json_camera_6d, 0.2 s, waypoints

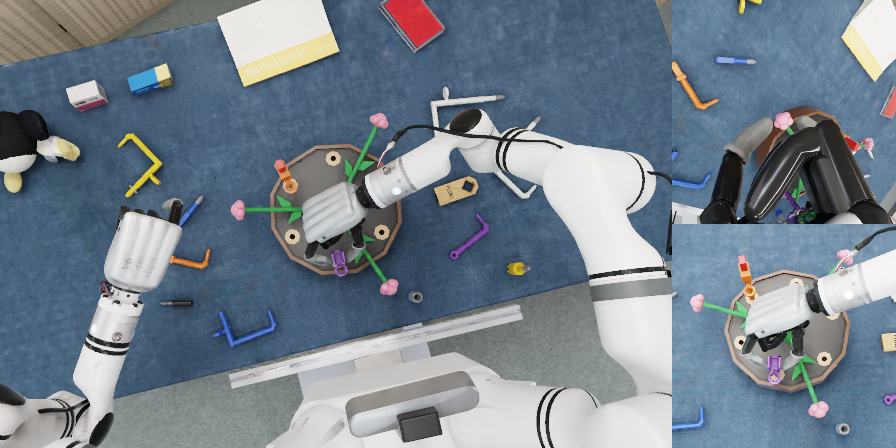R 5 61 857, 18 88 45, -98 19 1, 19, tips -20 102 114, -37 120 137, -30 83 79, -44 83 63, -60 81 54. L -268 -11 780, 20 -35 92, 46 -79 -40, 23, tips 17 98 119, 42 120 139, 32 81 77, 43 81 61, 56 86 48. Camera 1008, 0 -10 -99
{"right": {"position": [0.005, 0.061, 0.857], "rotation": [0.073, 0.440, -0.895, -0.981, 0.192, 0.014], "gripper": 0.019, "thumb": [-0.020, 0.102, 0.114], "index": [-0.037, 0.120, 0.137], "middle": [-0.030, 0.083, 0.079], "ring": [-0.044, 0.083, 0.063], "little": [-0.060, 0.081, 0.054]}, "left": {"position": [-0.268, -0.011, 0.780], "rotation": [-0.866, -0.500, -0.004, 0.460, -0.792, -0.401], "gripper": 0.023, "thumb": [0.017, 0.098, 0.119], "index": [0.042, 0.120, 0.139], "middle": [0.032, 0.081, 0.077], "ring": [0.043, 0.081, 0.061], "little": [0.056, 0.086, 0.048]}}

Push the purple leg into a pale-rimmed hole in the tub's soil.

{"right": {"position": [0.005, 0.062, 0.861], "rotation": [0.074, 0.440, -0.895, -0.980, 0.197, 0.015], "gripper": 0.000, "thumb": [-0.020, 0.102, 0.115], "index": [-0.037, 0.120, 0.137], "middle": [-0.030, 0.083, 0.079], "ring": [-0.044, 0.083, 0.063], "little": [-0.060, 0.081, 0.054]}, "left": {"position": [-0.268, -0.011, 0.780], "rotation": [-0.866, -0.500, -0.005, 0.460, -0.792, -0.402], "gripper": 0.028, "thumb": [0.017, 0.098, 0.119], "index": [0.042, 0.119, 0.139], "middle": [0.032, 0.081, 0.077], "ring": [0.043, 0.081, 0.061], "little": [0.056, 0.086, 0.048]}}
